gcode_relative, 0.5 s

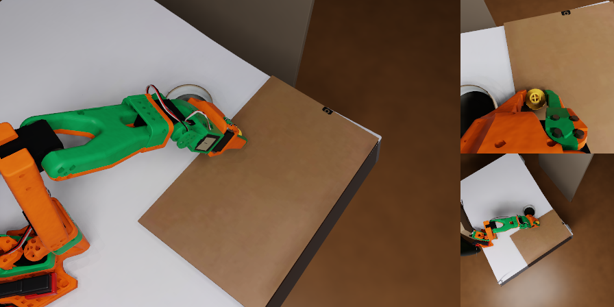R 235 153 21, 48 33 -81, 57 -82 1, 22. Camera 203 -145 544, 4 46 -89, 100 -7 0

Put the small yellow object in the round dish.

G91 G1 X-6.1 Y-3.4 Z37.4 A-0.3 B0.4 C0.0 S0.0
